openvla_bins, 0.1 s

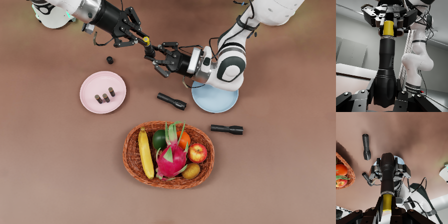R -78 -232 830, 70 29 65, 29 -95 11, 18. L -66 -213 930, -93 -30 -19, 28 -95 11, 38. Camera 1050, -2 -33 -94

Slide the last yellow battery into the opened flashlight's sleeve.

129 127 128 128 128 127 0 128 128 128 128 128 128 0
